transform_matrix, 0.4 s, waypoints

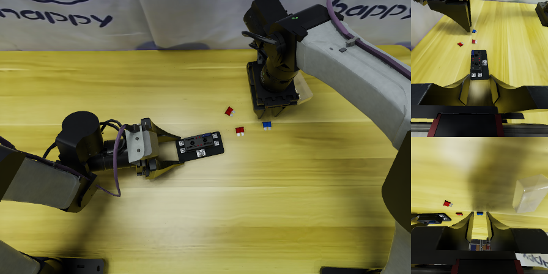R 349 -112 23, 1 2 -100, 15 -99 -2, 32. L 257 82 18, 20 -95 -24, -98 -21 0, 50. Camera 143 11 629, 23 2 -97, 3 -100 -1
right matrix: 0.989 0.150 0.011 0.349 0.150 -0.988 0.022 -0.112 0.014 -0.020 -1.000 0.023; gripper: 0.032
left matrix: 0.051 -0.978 0.201 0.257 -0.235 -0.208 -0.950 0.082 0.971 0.001 -0.240 0.018; gripper: 0.050

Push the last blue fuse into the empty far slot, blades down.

right matrix: 0.990 0.140 -0.001 0.347 0.140 -0.990 0.019 -0.113 0.002 -0.019 -1.000 0.024; gripper: 0.033
left matrix: 0.056 -0.973 0.224 0.259 -0.244 -0.231 -0.942 0.083 0.968 -0.002 -0.250 0.016; gripper: 0.035
